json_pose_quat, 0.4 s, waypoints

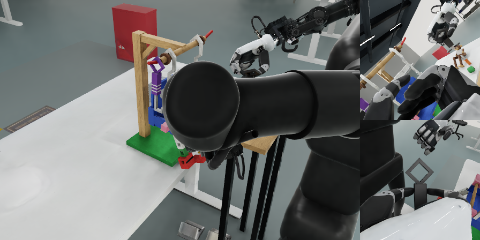R 308 -123 262, -41 81 -43, 85 51 15, 19, tips -3 110 202, -6 153 207, -16 119 142, -33 122 143, -50 129 144. L 269 44 271, 68 -72 11, -42 -51 -75, 30, tips 40 105 199, 44 160 203, 41 120 137, 59 124 134, 77 131 132. Camera -9 727 686, 46 -70 -55, -83 -55 1
{"right": {"position": [0.308, -0.123, 0.262], "rotation": [0.430, -0.381, -0.754, -0.318], "gripper": 0.019, "thumb": [-0.003, 0.110, 0.202], "index": [-0.006, 0.153, 0.207], "middle": [-0.016, 0.119, 0.142], "ring": [-0.033, 0.122, 0.143], "little": [-0.050, 0.129, 0.144]}, "left": {"position": [0.269, 0.044, 0.271], "rotation": [0.016, -0.449, 0.493, -0.745], "gripper": 0.030, "thumb": [0.040, 0.105, 0.199], "index": [0.044, 0.160, 0.203], "middle": [0.041, 0.120, 0.137], "ring": [0.059, 0.124, 0.134], "little": [0.077, 0.131, 0.132]}}

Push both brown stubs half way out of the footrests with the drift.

{"right": {"position": [0.281, -0.058, 0.315], "rotation": [0.494, -0.289, -0.744, -0.345], "gripper": 0.000, "index": [-0.006, 0.152, 0.207]}, "left": {"position": [0.268, -0.015, 0.286], "rotation": [-0.132, -0.599, 0.385, -0.690], "gripper": 0.036, "thumb": [0.040, 0.106, 0.199], "index": [0.044, 0.159, 0.203]}}
